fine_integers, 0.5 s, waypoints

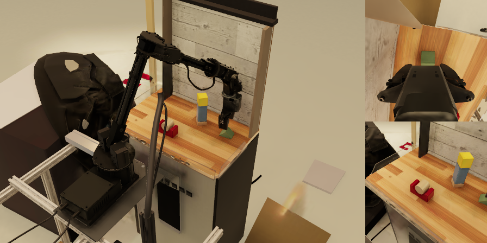R 338 -135 52, 2 -1 -100, -98 -17 -2, 46. Camera -514 -550 798, 65 44 -62, 56 -83 0
33831,-13463,5168,-24038,20168,-332,4631

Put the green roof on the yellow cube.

33618,-13992,3636,-23917,20385,-226,4688
